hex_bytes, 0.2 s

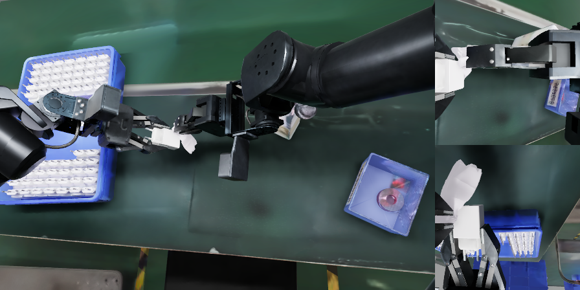R -182 534 209, -87 50 5, -49 -87 3, 9. L -232 537 188, 67 74 -3, -5 0 -100, 36. Camera 715, -19 94 29, 98 19 0

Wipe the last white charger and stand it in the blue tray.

8088067B4800800800FFF7F17FD8007F07FE7FAFFF
